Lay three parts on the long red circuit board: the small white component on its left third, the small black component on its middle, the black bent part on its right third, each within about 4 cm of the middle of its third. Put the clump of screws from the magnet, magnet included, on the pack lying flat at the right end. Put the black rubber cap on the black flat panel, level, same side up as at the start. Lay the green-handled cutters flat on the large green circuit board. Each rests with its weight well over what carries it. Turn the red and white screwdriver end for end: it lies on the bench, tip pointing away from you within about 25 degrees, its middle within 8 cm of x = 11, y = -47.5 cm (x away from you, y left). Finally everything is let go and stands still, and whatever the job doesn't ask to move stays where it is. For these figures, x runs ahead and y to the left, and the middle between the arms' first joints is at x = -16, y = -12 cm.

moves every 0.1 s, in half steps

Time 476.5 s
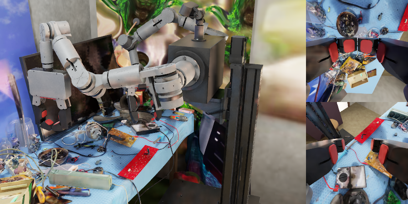C520 R493684696519573435405497470106e522559757 L393669617500600500592500461000e436598581

R488504486495508498500
R484504481493512499500
R480504478491514499500
R483504479491512499500
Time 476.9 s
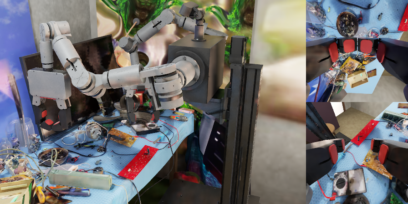C520 R490684692514570429403497478106e521560760 L393669617500600500592500461000e436598581

R483504479491512499500
R488504486494508500500e497506525
R488504486496508500500e497508525
R482504483493510499500
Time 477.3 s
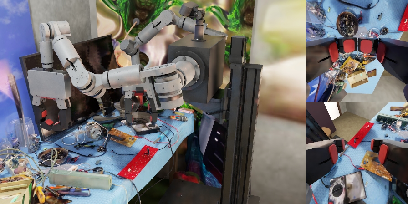C520 R487685688509566425401496485106e521562764 L393669617500600500592500461000e436598581

R481504480491512499500
R481506480491512499500
R483504479492512497500
R488502487495508498500
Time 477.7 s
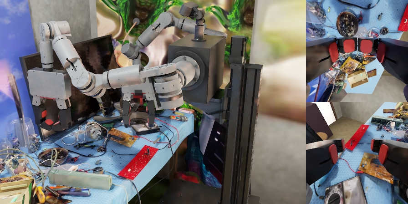C520 R483686684504561421400497493106e520565767 L393669617500600500592500461000e436598581

R488504486494508500500
R484506481494512500500
R481504480493512499500
R481504480491512499500
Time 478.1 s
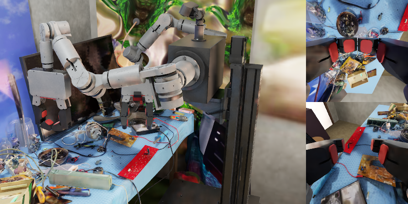C520 R480687680497557418400497501106e519567770 L393669617500600500592500461000e436598581

R483506479490512497500
R486504486495508498500
R486502486496508500500
R484504483494510500500
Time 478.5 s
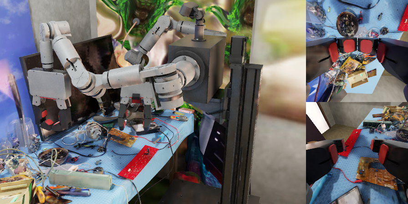C520 R476688677492553416400498508106e518570772 L393669617500600500592500461000e436598581

R481506480494510500500
R481506480494508500500
R481506480494508500500
R481506480493510499500
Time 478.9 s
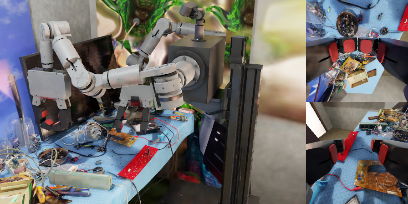C520 R472689673486549414401499515106e517574774 L393669617500600500592500461000e436598581

R481506480494508500500
R481508480496506502500
R481508480496506502500
R481506480496506502500
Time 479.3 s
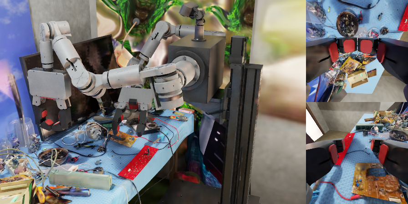C520 R469690669482547413402499520106e516577774 L393669617500600500592500461000e436598581

R481506480496506500500
R481506480496506500500
R481508480496506502500
R482508482496504502500
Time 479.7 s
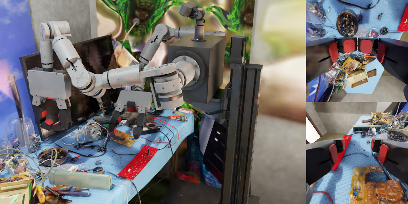C520 R464692665478544413403499524106e515582774 L393669617500600500592500461000e436598581

R482506482496504502500
R481506480496506502500
R481506480496506502500
R481508480496506502500
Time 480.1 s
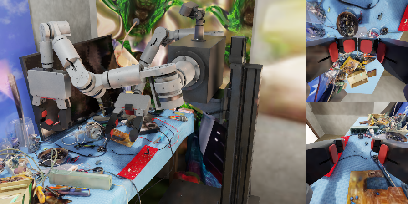C520 R460693661474541413404498528106e514586773 L393669617500600500592500461000e436598581

R481508480496506502500
R481508480496506502500
R481506480496506502500
R482506482
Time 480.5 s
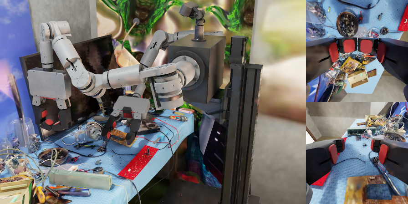C520 R456695657470539413405498532106e513591772 L393669617500600500592500461000e436598581

R482506482496504500500
R481506480496506500500
R483508479496506502500
R481508480496506502500
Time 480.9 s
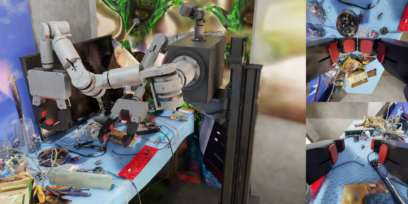C520 R452696653466536413407498536106e513596771 L393669617500600500592500461000e436598581

R481508480496506502500
R481508480496506502500
R481506480496506502500
R484506483
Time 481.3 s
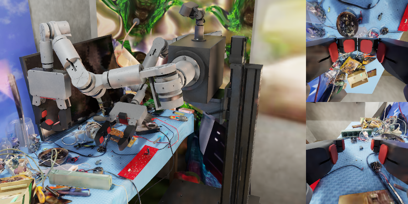C520 R448697649462534414408498539106e512600769 L393669617500600500592500461000e436598581

R486506482496504502500
R485506485
R488506486497504499500
R488504486497504499500
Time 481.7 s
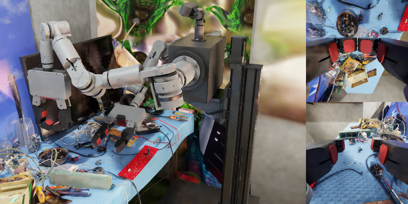C520 R445698646460532414409499542106e512604767 L393669617500600500592500461000e436598581

R488504487498504501500
R491504489
R492504490498502501500
R493502492e502520506
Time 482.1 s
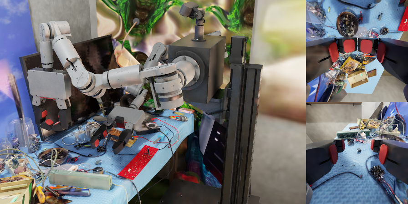C520 R443699644458530415410499544106e512607766 L393669617500600500592500461000e436598581

R493502492498502501500e503520507
R495504498
R496504495498502501500
R496504495
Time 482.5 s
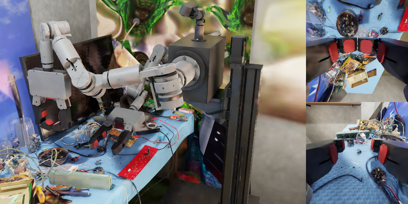C520 R442699642457529415411499545106e512610766 L393669617500600500592500461000e436598581

R496502495
R494500496500502500500
R496502495
R496502495
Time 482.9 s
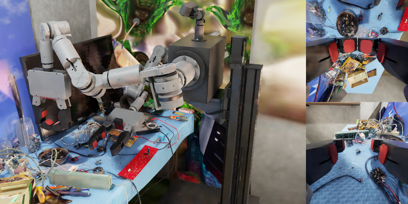C520 R440700642456529415411499546106e513611766 L393669617500600500592500461000e436598581

R498502494498502501500
R497502497e503514507
R498502496
R498502496
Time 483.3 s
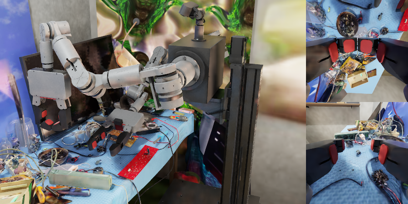C520 R440700640455528415412499547106e513613766 L393669617500600500592500461000e436598581

R497502497
R497502497
R498502496498502501500
R498502496e502512506
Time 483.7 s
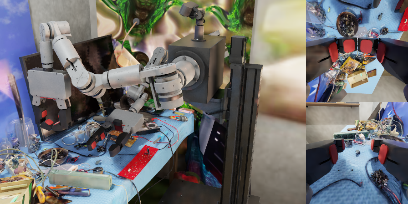C520 R439700640454527415412499547106e513614766 L393669617500600500592500461000e436598581

R497502497
R496500495
hold
hold
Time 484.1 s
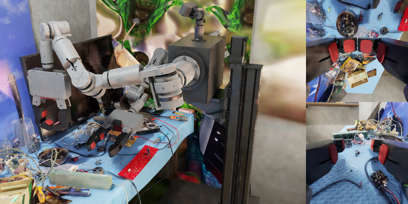C520 R438700640454527416412499548106e513615765 L393669617500600500592500461000e436598581

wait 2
R498508494499500498475
R495516487499500498475
R496518484500500500510
R498516486500500500514
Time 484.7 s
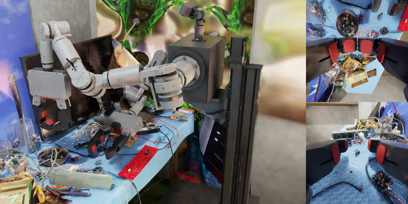C520 R437703638454527416412500548088e514617763 L393669617500600500592500461000e436598581

R497512486
R496508491500500500515
R498510494500500500508
R500512494
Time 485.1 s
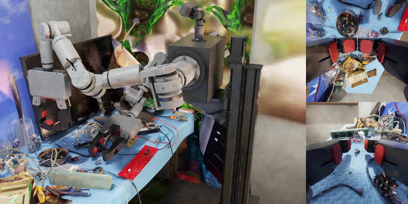C520 R436706636454528416412500548074e514620760 L393669617500600500592500461000e436598581

R500512494500500500515
R498510496500500500506e505518502
R498510496e505516502
R499510498500500500519
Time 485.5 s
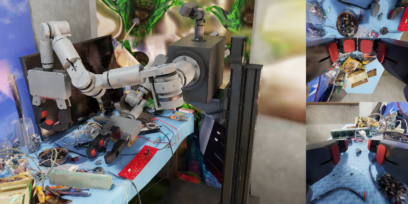C520 R436707634454527415412500548082e515623759 L393669617500600500592500461000e436598581

R501506497
R501508497500500500506
R499508498500500500516
R500506500
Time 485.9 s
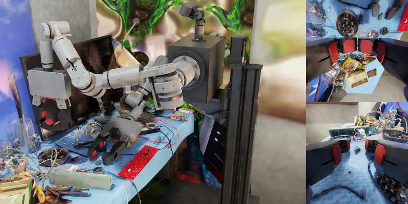C520 R436709635453527416412500548067e515624758 L393669617500600500592500461000e436598581

R500506500500500500513
R499506498500500500506
R499506498
R500504500500500500515
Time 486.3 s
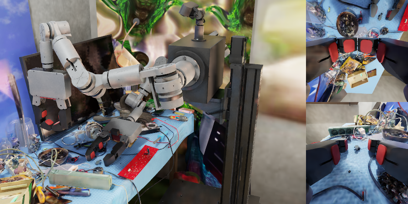C520 R436711635453527416412500548084e516626757 L393669617500600500592500461000e436598581

R502504499
R502504499500500500507
R500506500500500500514
R500506500e503510507
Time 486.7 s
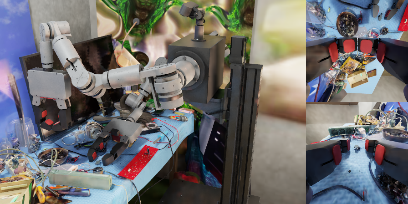C520 R436711634454527416412500548077e516626757 L393669617500600500592500461000e436598581

R500506500500500500512e504510509
R501506502
R500506500
R500504500500500500518
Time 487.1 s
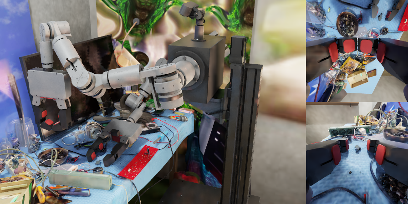C520 R436711634454526415412500548082e517628757 L393669617500600500592500461000e436598581

hold
hold
hold
hold
hold
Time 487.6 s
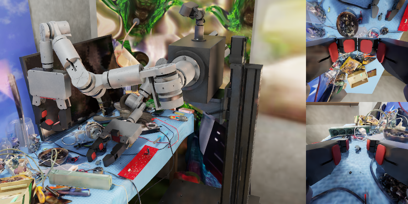C520 R436711634454526415412500548078e517628757 L393669617500600500592500461000e436598581

R500504500502500499460
R500504500502500499460
R501506502501500502480
R501506502501500502463
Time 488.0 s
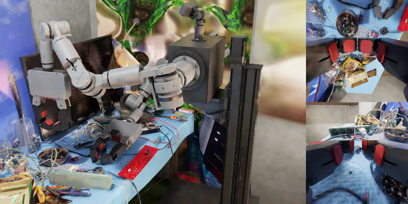C520 R436711633454526415412500548027e517628757 L393669617500600500592500461000e436598581

R502506499500500500488
R500508500
R500506500
R500504500
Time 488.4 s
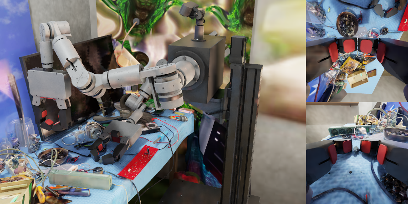C520 R436712633454526415412500548003e517629756 L393669617500600500592500461000e436598581

R501504502
hold
R500500500
hold
R501496502
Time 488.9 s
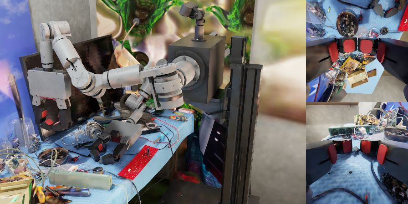C520 R436712633454526415412500548003e517629757 L393669617500600500592500461000e436598581

R501490502
R499482503
R498474501
R498480501
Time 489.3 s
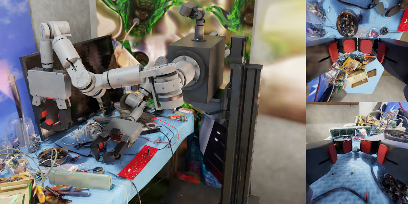C520 R437709633454527415412500548003e516626759 L393669617500600500592500461000e436598581

R498478501e496490523
R501474502e495488526
R501480502
R498492501
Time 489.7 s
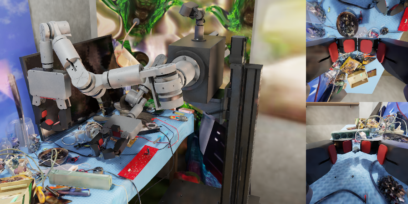C520 R437705633454527415412500548003e515624763 L393669617500600500592500461000e436598581

hold
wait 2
R513496499
R523492499500496500498
R526492500
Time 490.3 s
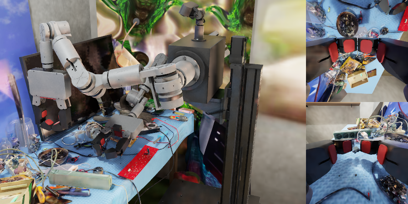C520 R440704633455527415412500547003e515622765 L393669617500600500592500461000e436598581

R524492501
R526490500502498499498
R527492502
R526490500500496500498
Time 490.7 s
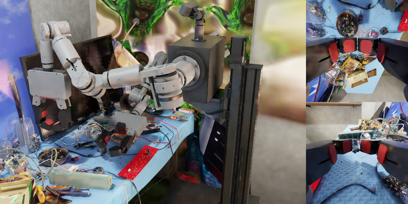C520 R445702633457528414411499545003e515621769 L393669617500600500592500461000e436598581

R513494501
R515494500
R523494499
R528494499500498500498
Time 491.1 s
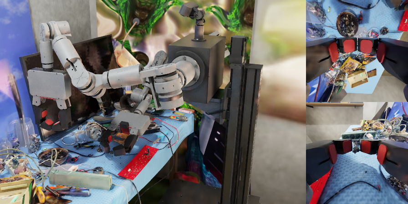C520 R449701633458528414410499544003e515620772 L393669617500600500592500461000e436598581

R527494502500496500498
R526492500
R526492500502498499498
R528494499502496499498
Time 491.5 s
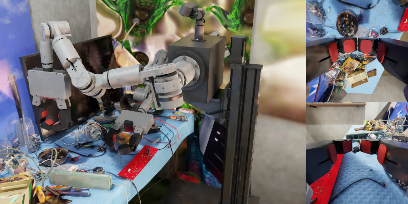C520 R456699633460528413409500542003e516619775 L393669617500600500592500461000e436598581

R515496500
R517498500
R526500500
R526500500500498500498
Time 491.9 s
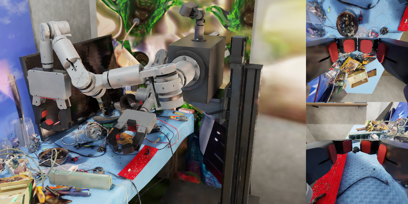C520 R460698633461528412409499540003e516619777 L393669617500600500592500461000e436598581

R526500500500496500498
R528498499
R528500499500496500498
R527500502
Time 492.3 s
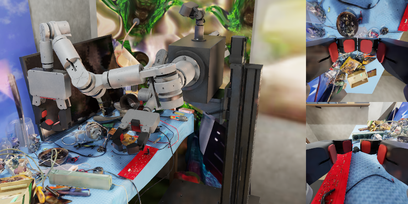C520 R466698633463528411408499538003e517620779 L393669617500600500592500461000e436598581

R518500501
R517502500
R523502499500498500498
R528504499502496499498e502498504
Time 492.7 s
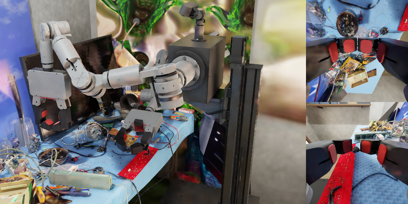C520 R470698633464528411407499537003e518621781 L393669617500600500592500461000e436598581

R526504500
R523504499
R515504500500498500498
R515506500
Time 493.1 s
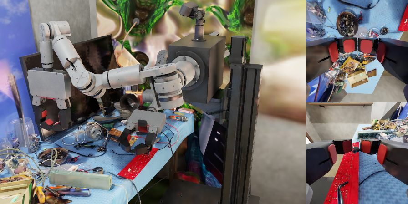C520 R475700633466529411407499535003e519621782 L393669617500600500592500461000e436598581

R515506500
R512506502500498500498
R513506499e498496494
R513506499
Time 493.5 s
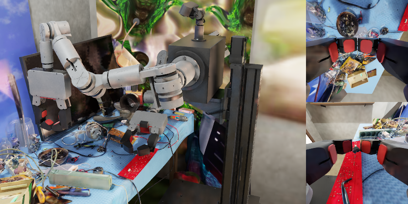C520 R478701633467529410406500534003e519622782 L393669617500600500592500461000e436598581

R507504501
R504506500
R506508500
R506508500500498500498
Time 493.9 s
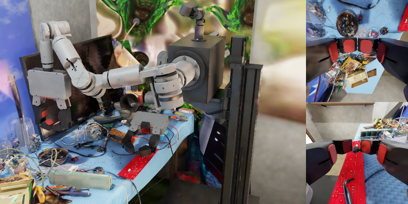C520 R479702633467529410406500534003e519623782 L393669617500600500592500461000e436598581

R504506500
R504504498
R504504498
R503506501
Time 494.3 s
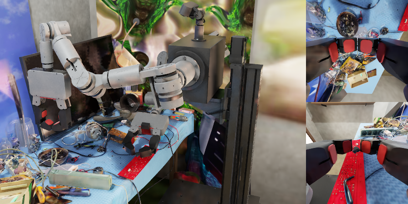C520 R480703633468529410406500534003e519623782 L393669617500600500592500461000e436598581

R502506499
R500504500
R500504500
R502504499
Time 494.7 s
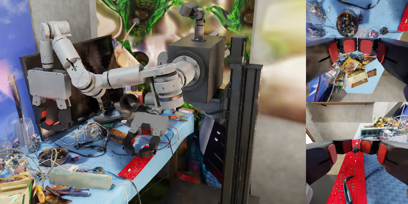C520 R480704633467529410406500534003e519624782 L393669617500600500592500461000e436598581

R502506499
R502506499
R500504500
R500504500
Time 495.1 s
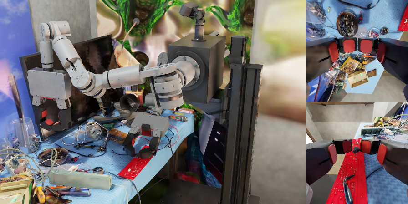C520 R480706633467529410406499534003e520625781 L393669617500600500592500461000e436598581

R500504500
R500504500
R500504500
hold
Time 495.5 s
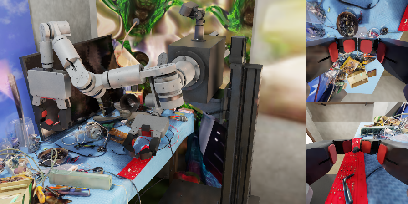C520 R480706633467529410406499534003e520625781 L393669617500600500592500461000e436598581

hold
hold
hold
R500500500500500500540
R500500500500500500540
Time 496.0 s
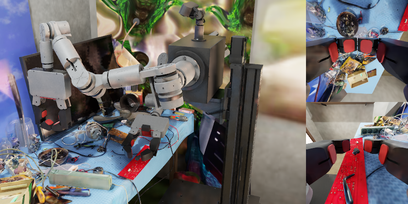C520 R480706633468529410406499534036e520625781 L393669617500600500592500461000e436598581

R500500500500500500540
R500500500500500500540
R500500500500500500540
R500500500500500500527
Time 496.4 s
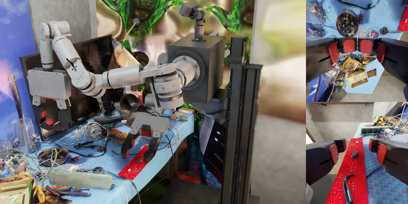C520 R480706633468529410406499534094e520625781 L393669617500600500592500461000e436598581

R500500500500500500519
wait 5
R500498500
R500494500
R500492500
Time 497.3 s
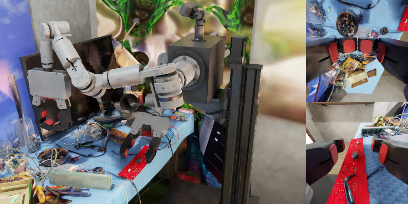C520 R480706633468529410406500534106e520625781 L393669617500600500592500461000e436598581

R500486500
R498482501
R500480504
R500478506496500502500
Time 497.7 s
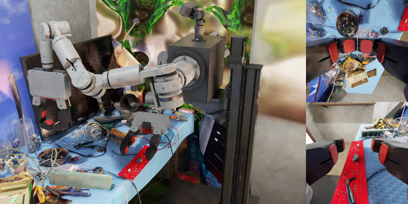C520 R481701633468528410406500533106e519623783 L393669617500600500592500461000e436598581

R503478512
R503478518496498502500
R503480518
R502484521500498500500
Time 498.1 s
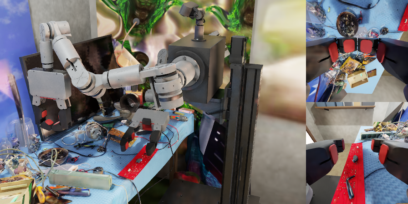C520 R481697636469526409405500533106e520620786 L393669617500600500592500461000e436598581

R504488524502496499500
R504488526
R504488526501496502500
R504490526
